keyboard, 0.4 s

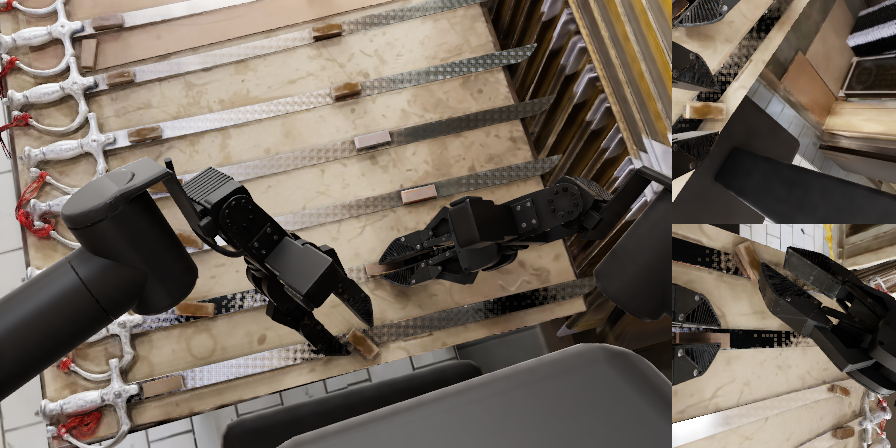R 72 777 146, -72 68 -15, -21 -1 98, 15. L 19 753 57, 55 69 -47, -65 0 -76, 39. Camera 802, 0 97 25, 100 0 0

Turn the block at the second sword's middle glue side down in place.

R> f3 s1 x15 L> d1 f2
